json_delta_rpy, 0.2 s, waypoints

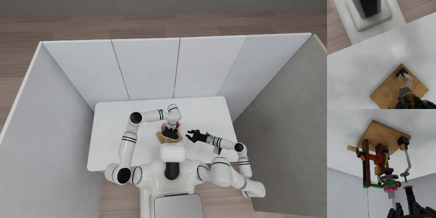R 274 -151 271, 45 77 -45, -85 53 6, 24. L 301 -34 222, 0 0 -100, 35 94 0, 14. Camera -120 43 1356, 48 -3 -88, -4 -100 1

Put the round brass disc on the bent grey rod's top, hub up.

{"right": {"position": {"x": -0.9, "y": -1.6, "z": 3.8}, "rotation": {"roll": -0.2, "pitch": -4.0, "yaw": 2.5}}, "left": {"grip": 0.00}}
